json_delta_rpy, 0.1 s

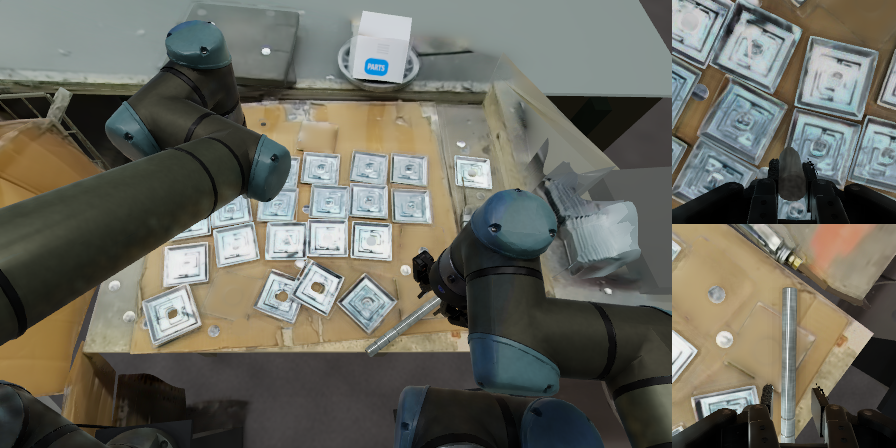R 224 -212 116, 0 0 -100, -87 -50 0, 34. L 511 127 111, 0 1 -100, -35 94 1, 21. Camera 74 1 752, 44 -8 -89, -10 -99 4

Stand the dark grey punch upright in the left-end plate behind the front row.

{"left": {"position": {"x": -21.9, "y": 19.2, "z": -1.4}, "grip": 0.00}}
